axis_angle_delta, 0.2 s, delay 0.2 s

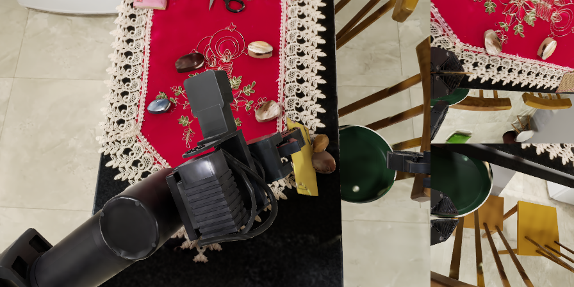R 387 -272 -39, 38 30 -87, 13 -95 -27, 6. L 390 -84 61, 51 -47 -72, 6 -82 57, 1. Camera 148 5 720, 33 5 -94, 2 -100 -4

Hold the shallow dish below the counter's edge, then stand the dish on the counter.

right position: 0.0 0.0 0.0; rotation: 0.82 -0.19 0.55 0.1; gripper: 0.0
left position: 0.2 -5.0 0.2; rotation: -0.51 0.32 -0.80 0.3; gripper: 0.0
